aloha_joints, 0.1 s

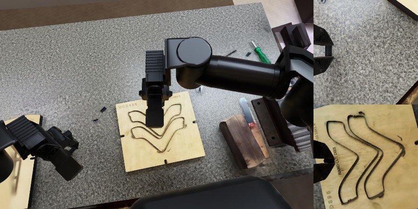R joints -75 -21 88 -92 19 -13 86, 389 17 64, -1 0 -100, 11 99 0, 9. L joints -61 91 -86 -133 -22 0 -68, 264 321 42, 0 0 -100, -69 72 0, 22. Camera 154 36 779, 31 -3 -95, -9 -100 0
[-1.059, 1.590, -1.508, -2.330, -0.379, 0.006, -1.181, 0.21, -1.305, -0.370, 1.529, -1.606, 0.340, -0.226, 1.504, 0.09]

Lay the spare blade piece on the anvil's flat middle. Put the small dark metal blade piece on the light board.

[-1.059, 1.591, -1.508, -2.330, -0.379, 0.005, -1.181, 0.14, -1.309, -0.452, 1.500, -1.734, 0.326, -0.126, 1.543, 0.02]
